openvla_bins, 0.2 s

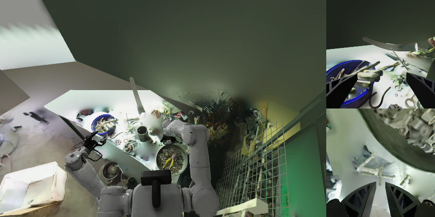R 25 267 1209, -9 55 83, -73 53 -43, 16. L -466 191 1061, 30 -53 79, 95 22 -21, 90. Camera 1147, -1 -64 -77

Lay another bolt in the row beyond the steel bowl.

129 133 134 149 118 145 43 128 128 128 128 128 128 255
